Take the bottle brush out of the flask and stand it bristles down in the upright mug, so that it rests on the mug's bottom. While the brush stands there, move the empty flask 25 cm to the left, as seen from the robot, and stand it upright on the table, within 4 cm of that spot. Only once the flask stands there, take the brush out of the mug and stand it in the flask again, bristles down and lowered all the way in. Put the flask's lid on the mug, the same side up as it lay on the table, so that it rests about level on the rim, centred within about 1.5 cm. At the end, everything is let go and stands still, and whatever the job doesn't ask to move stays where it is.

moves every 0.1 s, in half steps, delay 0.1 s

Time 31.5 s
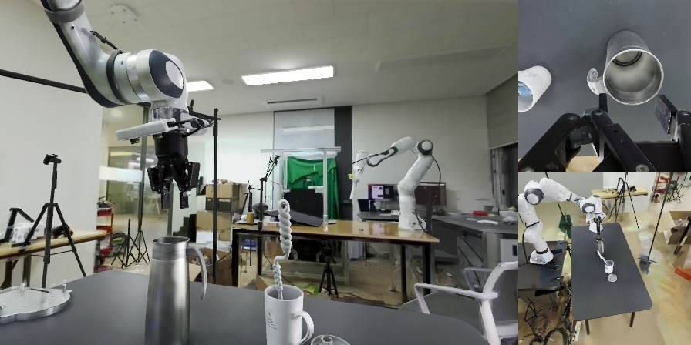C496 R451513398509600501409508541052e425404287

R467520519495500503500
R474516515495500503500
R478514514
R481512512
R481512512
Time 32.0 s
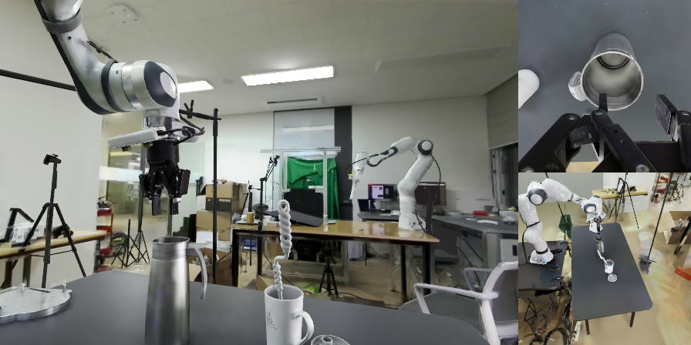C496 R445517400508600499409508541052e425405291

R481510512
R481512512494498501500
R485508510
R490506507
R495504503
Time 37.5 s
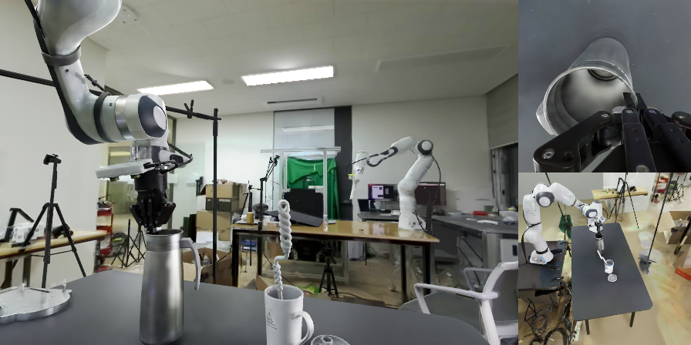C496 R436532404508600499409508540006e427410301

R413484544
R418490551
R418496555495502503495
R417498558494502501495
R422500558494502501495
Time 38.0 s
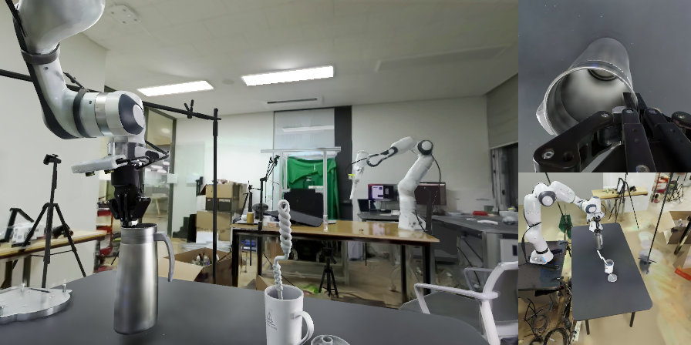C496 R419530409508600499409507540006e423411304

R421500560
R421500560
R423500560
R421500560
R421498560
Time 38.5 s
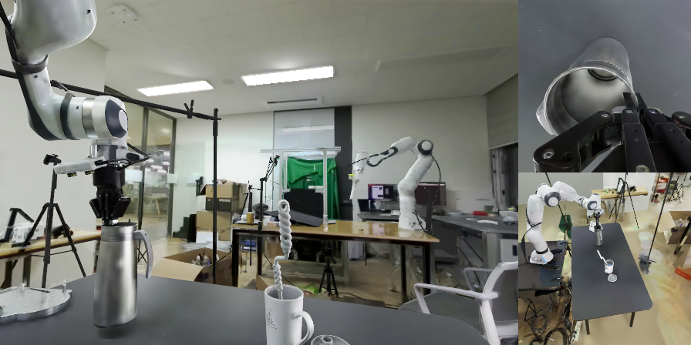C496 R403530416507600499409507540006e420416310

R424498559
R448500547
R457506544
R468512539
R471512535
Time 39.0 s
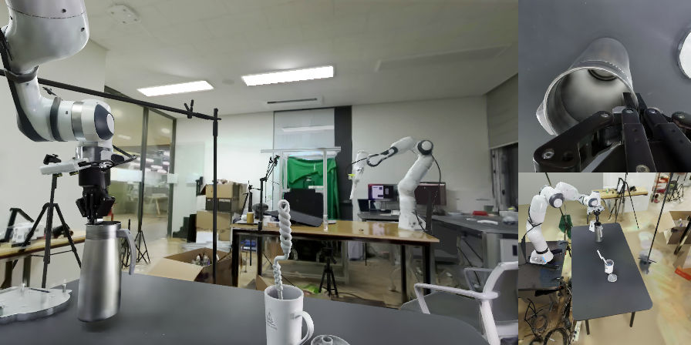C496 R390531423507600499409507540006e416421316

R472512532
R475510531
R486512525
R493514522
R500516518
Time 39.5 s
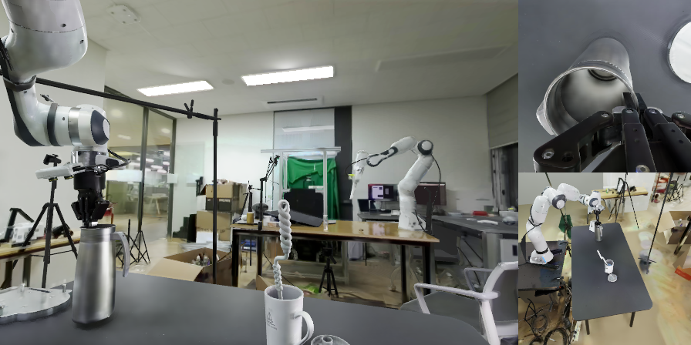C496 R385533426507600499409507540006e414424320

R503518514
R503518514
R501512515
R502506517
R501502520
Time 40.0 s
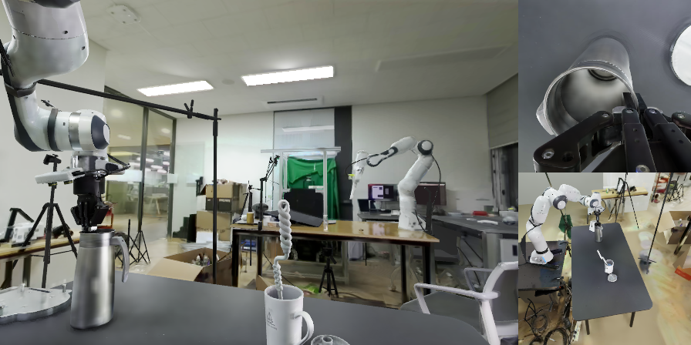C496 R385537425507600497409508540006e414426321

R501500520
R502500517
R502500517
R502500517
R502500517
R502500517
R502500517
R501500515
R501500511
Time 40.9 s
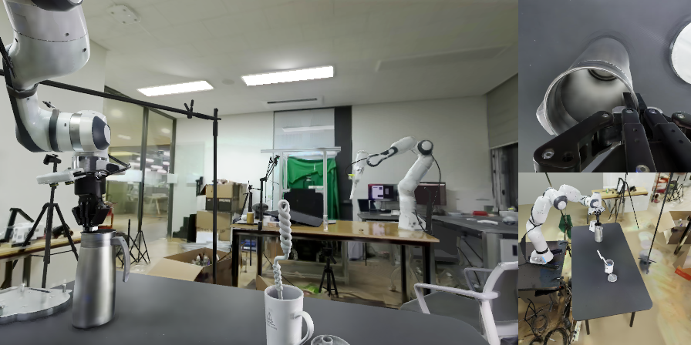C496 R385537427507600497409508541006e414427322

R498498505
R498498501
hold
hold
hold
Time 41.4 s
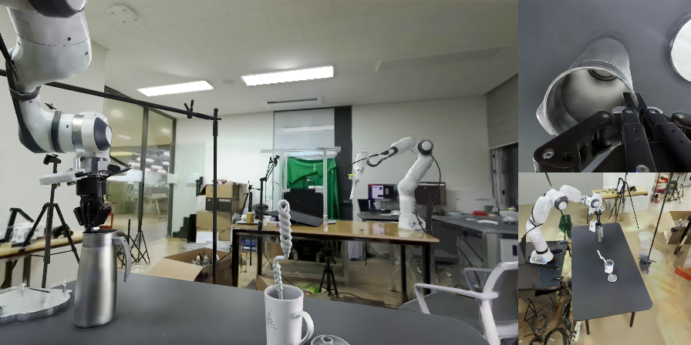C496 R385537428507600497409508541006e414428323

hold
hold
hold
hold
hold
hold
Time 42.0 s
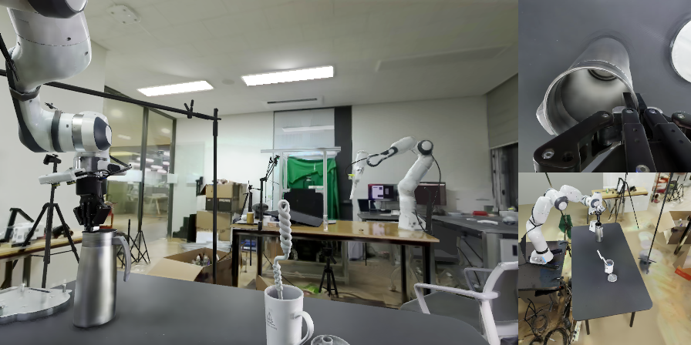C496 R385537427508600496409508541006e414428323

hold
R502500499500500500540
R502500499500500500540
R500500500500500500540
R501506497500500500535
R501510493500500500525
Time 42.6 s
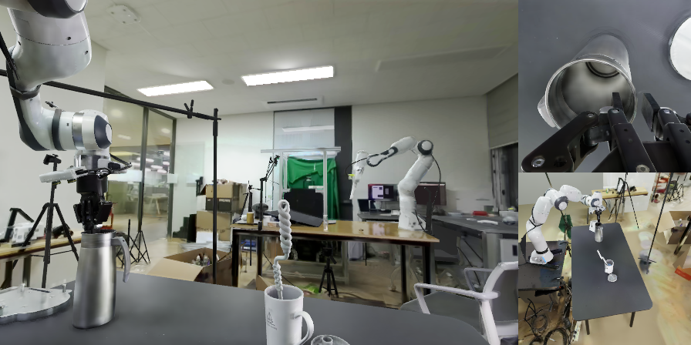C496 R385535428508600497409508541032e414428323

R503512492498500501516
R502512490498500501507
R500512491
R500512491
R500512491
R500512491
R502512490
R501512493
R501512493
R501478493
R503442492
R524406481501500502500
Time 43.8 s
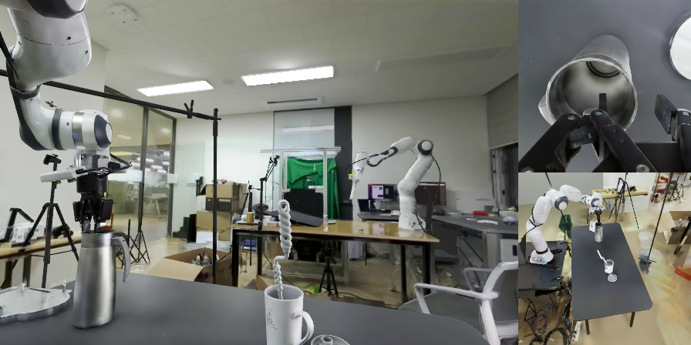C496 R385535428508600497409509541052e414427322

R546378467504500503500
R568396452505498504500
R583426438505496504500
R591460427505494504500
R568488434503494505500
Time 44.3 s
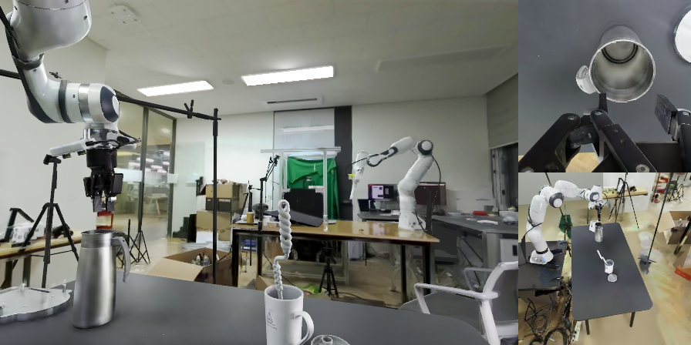C496 R394517426509600499410509543052e417419315

R563496439507494505500
R564496441510494506500
R575492440510494506500
R563492448510494506500
R569488447510494506500
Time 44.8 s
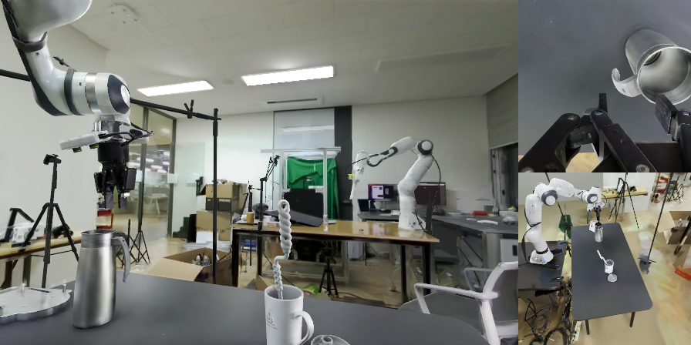C496 R407514418509600501410508543052e420412305

R570488444512494505500
R577488440512494505500
R564490449512496505500
R568488448512496505500
R569488447513494504500
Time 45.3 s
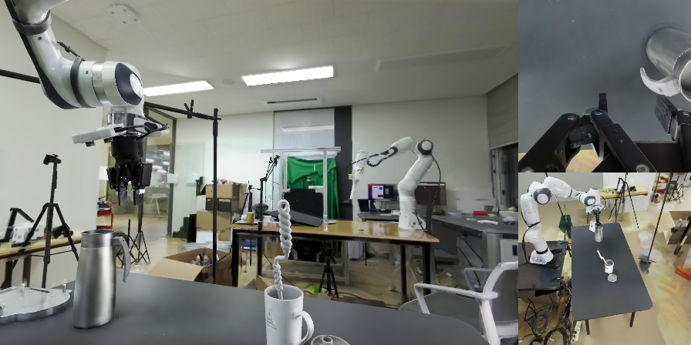C496 R420511411509600504410506542052e421407295

R579486444513494504500
R565490451512494505500
R567488450513494504500
R569488449513494504500
R577486445513494504500
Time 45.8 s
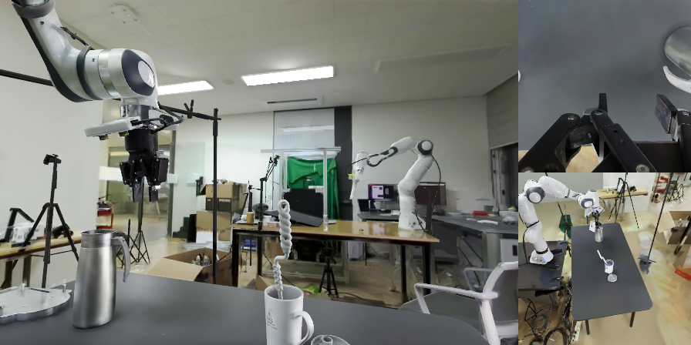C496 R433509404508599507409504542052e422403286

R564488454513496504500
R568486452513496504500
R569486451515496503500
R577486448515494503500
R562490455514496502500
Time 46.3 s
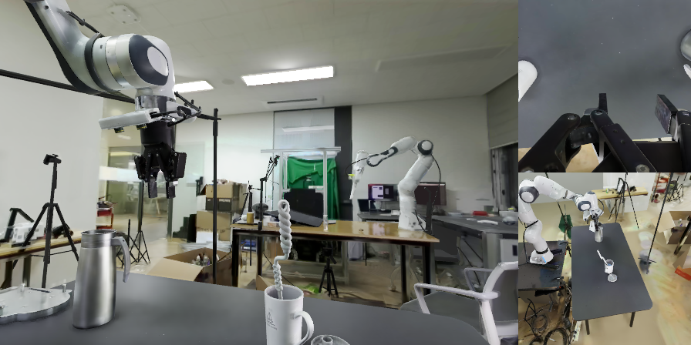C496 R445506397506599511409501542052e421401279

R566488453514496502500
R568488452514496502500
R577486449514494502500
R564488458514496502500
R568488457514496502500
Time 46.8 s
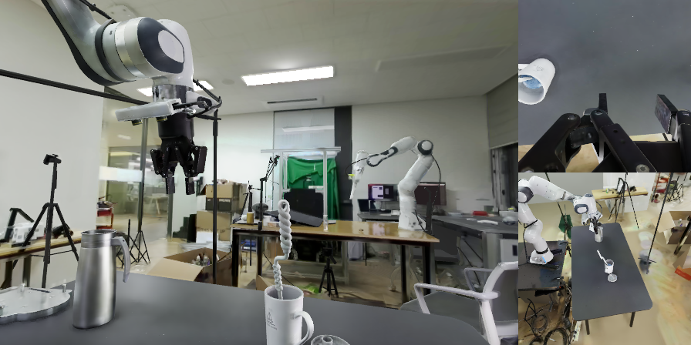C496 R459503389506599514409499541052e421400272

R569488456516496501500
R578486451516494501500
R564490458516496501500
R566490458516496501500
R568490457516496501500
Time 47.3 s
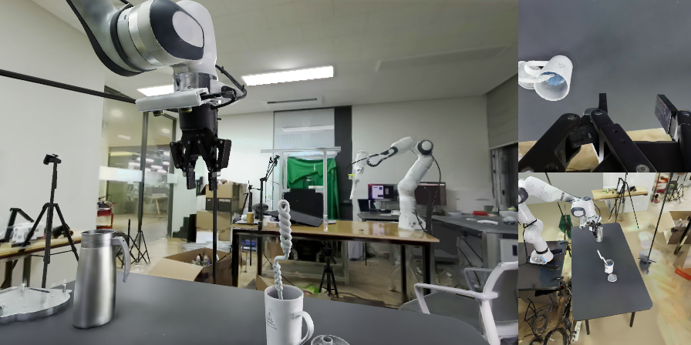C496 R472501382505598518409497541052e421399268

R577490452517496498500
R565492460515496499500
R568494457515496499500
R570496457517496498500
R579496453518496500500
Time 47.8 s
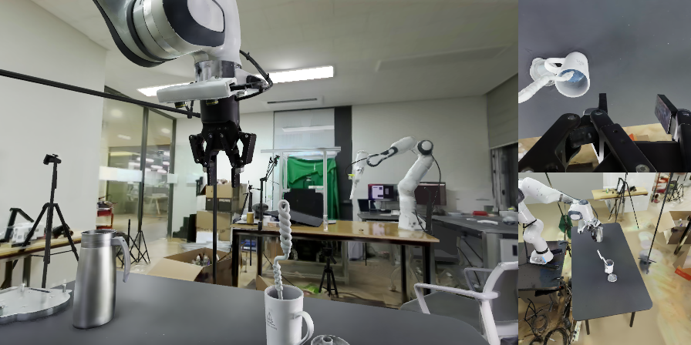C496 R484499375504597522409494540052e422399264

R565498460517496498500
R569498458517496498500
R569498460517496498500
R569500460517496498500
R568500461516498496500
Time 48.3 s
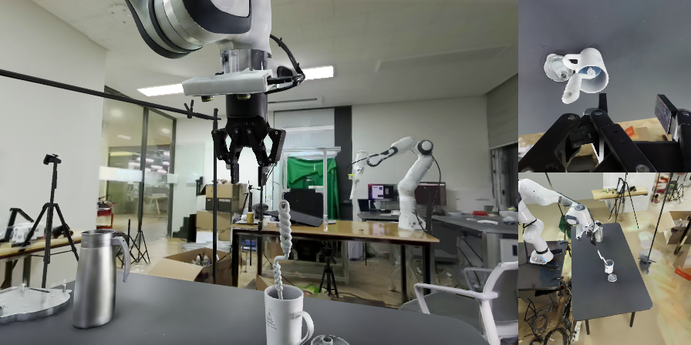C496 R497498368502596527408491539052e423399263

R560500467516498496500
R550502475513498495500
R544504480513498495500
R538504483511498495500
R534504487511498495500
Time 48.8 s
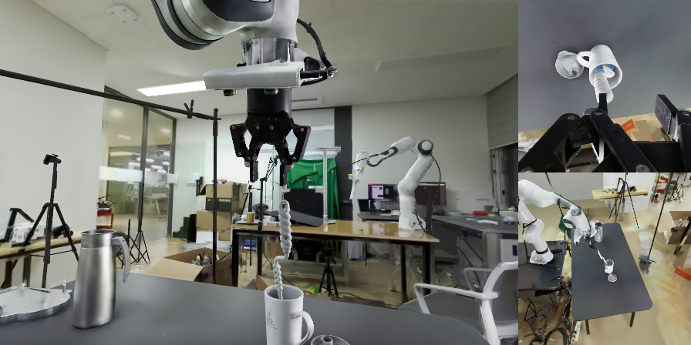C496 R505498363501595532408488538052e425399262

R532506488509498495500
R533506490509498495500
R535506489509498495500
R536506491509500495500
R530506494509500495500
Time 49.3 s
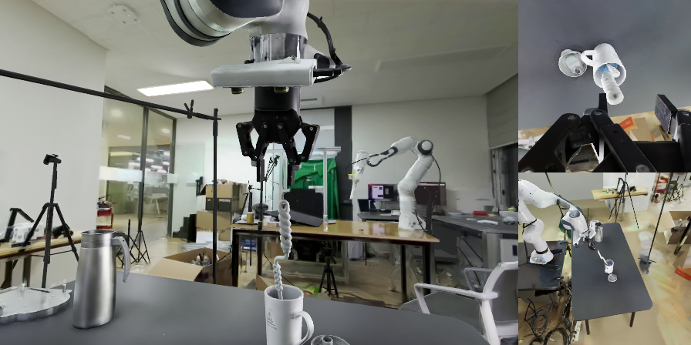C496 R508498361501594533408487537052e425399261

R528504497508500494500
R522504500506500495500
R522504500506500495500
R521504501506500495500
R521504501506500495500
R521504501506500495500
R521504501506500495500
R521504501506500495500
